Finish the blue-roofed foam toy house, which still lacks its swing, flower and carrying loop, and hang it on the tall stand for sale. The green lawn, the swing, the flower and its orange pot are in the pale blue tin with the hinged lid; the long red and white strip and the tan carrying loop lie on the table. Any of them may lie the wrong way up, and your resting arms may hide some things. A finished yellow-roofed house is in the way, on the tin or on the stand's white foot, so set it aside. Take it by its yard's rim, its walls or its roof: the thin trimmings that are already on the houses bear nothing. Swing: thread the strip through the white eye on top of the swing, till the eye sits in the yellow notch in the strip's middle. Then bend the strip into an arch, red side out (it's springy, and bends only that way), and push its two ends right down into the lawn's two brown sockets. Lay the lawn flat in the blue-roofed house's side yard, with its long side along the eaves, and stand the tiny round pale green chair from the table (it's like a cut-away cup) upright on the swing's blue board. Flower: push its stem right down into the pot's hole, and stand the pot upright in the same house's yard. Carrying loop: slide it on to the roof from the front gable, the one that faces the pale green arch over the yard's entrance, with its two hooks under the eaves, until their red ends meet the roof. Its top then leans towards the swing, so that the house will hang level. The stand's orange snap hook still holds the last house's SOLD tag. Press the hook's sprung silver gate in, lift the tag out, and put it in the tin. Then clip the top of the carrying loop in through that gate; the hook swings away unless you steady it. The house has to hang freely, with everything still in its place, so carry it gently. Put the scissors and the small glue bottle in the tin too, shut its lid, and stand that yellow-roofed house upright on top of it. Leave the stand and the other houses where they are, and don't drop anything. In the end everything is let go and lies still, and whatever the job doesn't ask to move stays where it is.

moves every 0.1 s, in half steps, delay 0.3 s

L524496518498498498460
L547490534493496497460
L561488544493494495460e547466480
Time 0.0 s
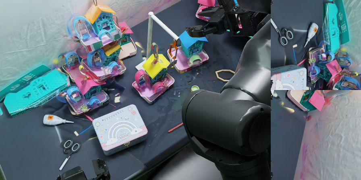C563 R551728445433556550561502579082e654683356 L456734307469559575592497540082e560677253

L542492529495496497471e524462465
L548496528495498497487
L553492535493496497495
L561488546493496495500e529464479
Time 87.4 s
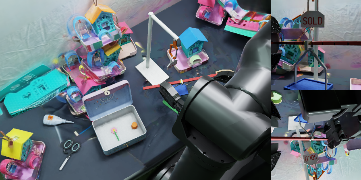C563 R571736381412529537486409540028e685657372 L524738379440499580500600501004e529690276

R491484483465492488500 L501496504500518500497
R491484483465492486500 L501496504500518502497
R489484486465494486500 L503498506500520502497
R488486488465496486500 L503498506500520500497
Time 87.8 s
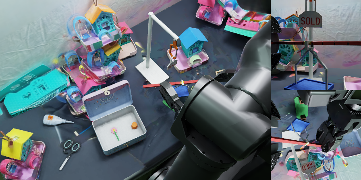C563 R571734377414546523475424560028e689650381 L524738379449500586500600500004e524688274

R488488488467496485500 L503496506502522500497
R488488490469494485500 L503496506502522500497
R488488490467496484500 L503500506500522502496
R485488495469496485500 L505498505500524502497
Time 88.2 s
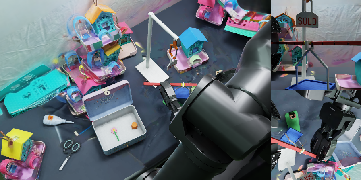C563 R570733373420560505464447577028e689646388 L525738380461500592500600500004e515685272

R483490495469498485500 L505498505500524502497
R485492497469498483500 L503498506500524502497
R483492497469498485500 L507498507500524500496
R484492499469500485500 L505498503500524502497
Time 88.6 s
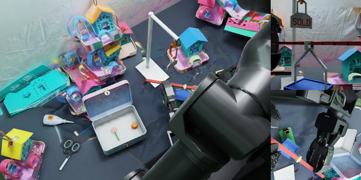C563 R569732368430570483455477586028e688648392 L526738381479500598500600500004e506680271

R486496500469500483500 L505498503500524502497
R484496501469500485500 L505500505500522502497
R484498503469502485500 L507500505500522502497e480484500
R488502502469502483500 L509500503500522502497e480484500
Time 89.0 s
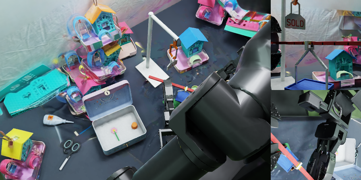C563 R567732365439572466453502588028e684654392 L529738382494499600500600501004e500677271

R489502504469502483500 L503500504500522502497
R489504504469502483500 L505500505500522502497
R489506504468502481500 L505500503500520502497
R490506504468502481500 L507500503500518500497
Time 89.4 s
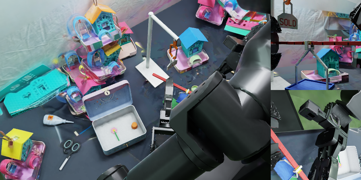C563 R566731362449567446455533583028e677665392 L531738383513499599500600501004e495673272

R490506504467504484500 L507500503500518500497
R492508501467504484500 L509500503500518502497
R492512503466504482500 L506498501500518502497
R492510501466504482500 L506498501500516502497
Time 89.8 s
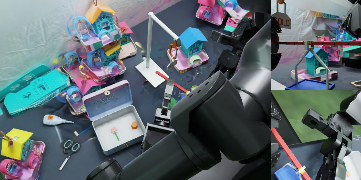C563 R565732361456559432461555574028e669673393 L533738383525500597501600500004e491671274

R494510501467504484500 L504500501502514502497
R494510501465506484500 L506500501502514500497
R494514501464506482500 L509494503502512500497
R494514501464506482500 L507492503502510500497
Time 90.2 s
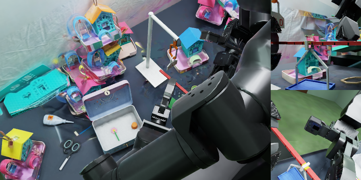C563 R564733360461546420471576558028e661679395 L535739383536500593500600500004e488669277

R494512503465506484500 L506494501502510500497
R494514503465506484500 L504496501502510500497
R494514503467506484500 L502494502504506499497
R494514501471506485500 L502492502504504499497
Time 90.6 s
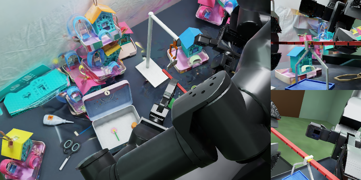C563 R564735359463526411484593534028e653683396 L537739383545501589500600499004e487668279

R496510503478504490500 L502494500
R496508503478504492500 L500494502
R494510503476506490500 L500494502502502500497
R494512503476506490500 L502492502
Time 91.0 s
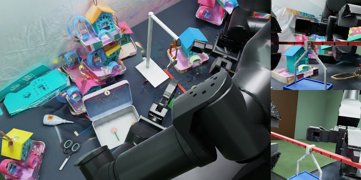C563 R563737359462511408494599514028e646685397 L537739383548501588499600499004e486668281

R494508503487502494500 L500494500
R494502503 L500496500
R496498503 L500496500
L500496500
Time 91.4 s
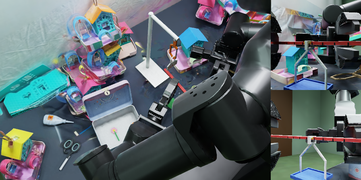C563 R563738359460500409500600500028e642686398 L538739383548501588499600499004e486668281

L500496500
L500496500
L500496500
L500496500
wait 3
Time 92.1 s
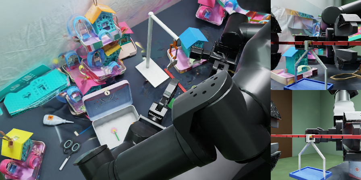C563 R563738359460500409500600499028e641687398 L538739383548500587499600500004e486668281

R494502489
R490502479
R490500477498502500500
R495500481
R495500483
R495500483
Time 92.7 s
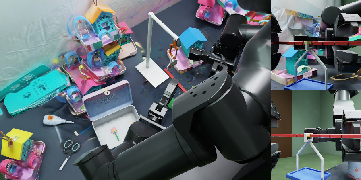C563 R561739357459500409500600500028e640687397 L538739383548500588500600500004e486668281

R496500489
R496500489
R496500487
R496498487
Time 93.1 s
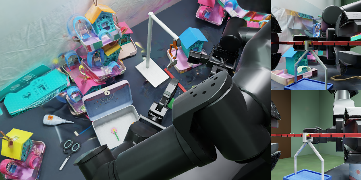C563 R560739355459499409500600499028e640688395 L538739383548500587500600500004e486668281

R499500492
R499500496
R499500496498500500473
R500500498498500500473e499498508
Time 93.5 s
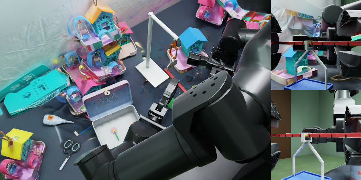C563 R559739353459499409500600499028e640688394 L538739383548500587500600500004e486668281

R502502498500500500480
hold
hold
hold
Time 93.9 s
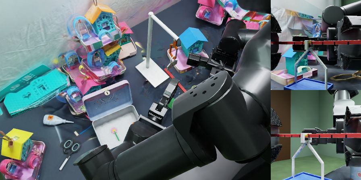C563 R559738352459498409499600498004e640688394 L538738383548500588500600500004e486668281

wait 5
R498506502514498510497 L498506500488500490497
R498512502525498518497 L496512501474498480497
R495508505530498523497 L494514501468498477497
R493506505531498525497 L494514499468498477497
R491504508531496527497 L492512499468496477497
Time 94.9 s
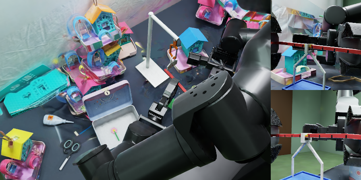C563 R559740353460503409496600505004e642688395 L538739383548502588505600495004e485667281

R493504507529496525497 L494514499468496477497
R491504508529496525497 L494512499470496477497
R491504508531496525497 L491512497470496477497
R489502508531494527497 L491512497468494477497e500494488
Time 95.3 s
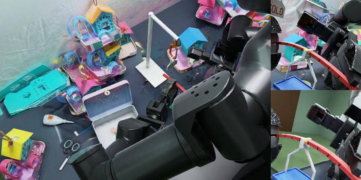C563 R558743354460517410479594527004e647686394 L537742383548514587523593473004e483665280

R489504508529494527497 L491512497468494477497e502496486
R490506510529494525497 L493510495469494475497
R490504510529492525497 L493510495471494475497
R486502511529492527497 L493510495471494475497
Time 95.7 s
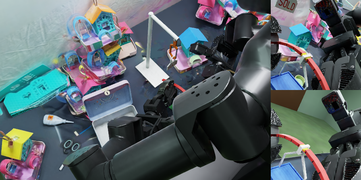C563 R557744357458530414461580546004e652683394 L536744383548525584539580454004e482663279

R485502509527492528497 L493510495469494475497
R485502509527492528497 L493510493469494475497
R486502511527492528497 L495508493471494473497
R486500513525492528497 L497506492473494472497
